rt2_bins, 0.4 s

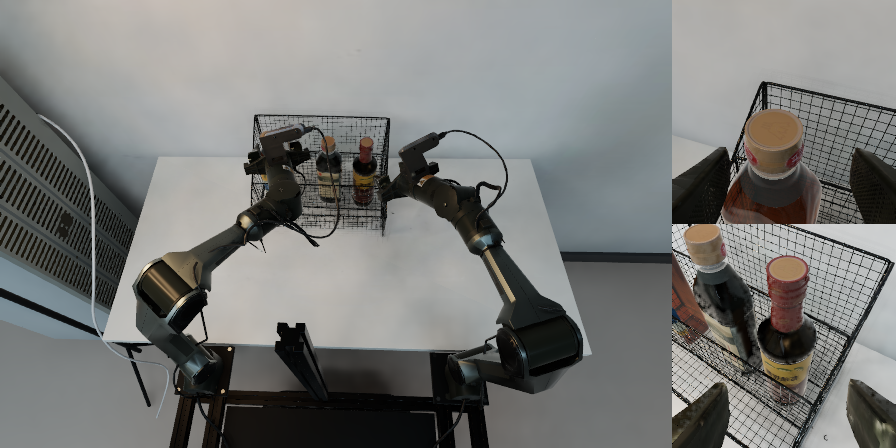R 381 -125 278, 69 44 -57, 54 -84 0, 64. L 449 142 292, 90 25 -34, 28 -96 2, 64. Camera -139 -31 982, 48 3 -87, 2 -100 -2

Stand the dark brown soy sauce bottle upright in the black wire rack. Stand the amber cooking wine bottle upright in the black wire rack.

0 128 128 128 128 128 128 90 102 127 137 131 129 111 88
